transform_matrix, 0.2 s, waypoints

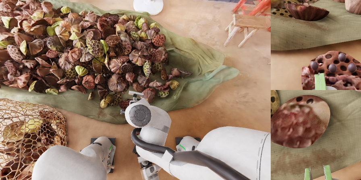R 230 104 132, 11 13 -99, -9 -99 -14, 20. L 69 53 48, 88 28 -38, 31 -95 0, 0. Camera 172 76 779, 32 0 -95, 0 -100 0
right matrix: 0.990 -0.088 0.109 0.230 -0.102 -0.986 0.130 0.104 0.096 -0.140 -0.985 0.132; gripper: 0.020
left matrix: 0.364 0.307 0.880 0.069 0.115 -0.952 0.284 0.053 0.924 -0.003 -0.381 0.048; gripper: 0.000

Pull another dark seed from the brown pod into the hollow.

right matrix: 1.000 -0.009 0.025 0.179 -0.011 -0.998 0.068 0.065 0.025 -0.068 -0.997 0.124
left matrix: 0.381 0.308 0.871 0.062 0.122 -0.951 0.283 0.052 0.916 -0.001 -0.401 0.037
